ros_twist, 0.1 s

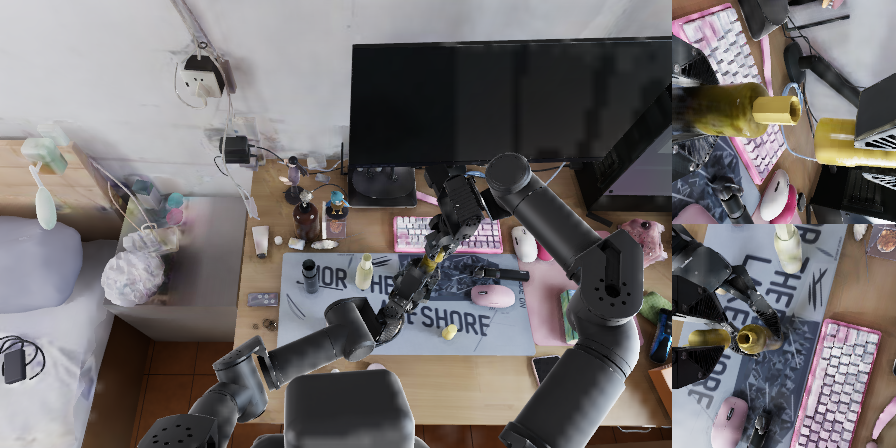R 477 -241 254, 0 0 -100, 25 -97 0, 22. L 501 -240 107, 75 -54 -38, -59 -81 0, 41. Camera 38 7 1233, 46 0 -89, 1 -100 0

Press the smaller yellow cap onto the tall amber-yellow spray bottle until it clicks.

right_twist: {linear: {x: 0.000, y: 0.000, z: 0.000}, angular: {x: 0.00, y: 0.00, z: 0.00}}
right_gripper: {position: 0.008}
left_twist: {linear: {x: 0.009, y: 0.010, z: 0.002}, angular: {x: 0.00, y: 0.00, z: 0.00}}
left_gripper: {position: 0.028}
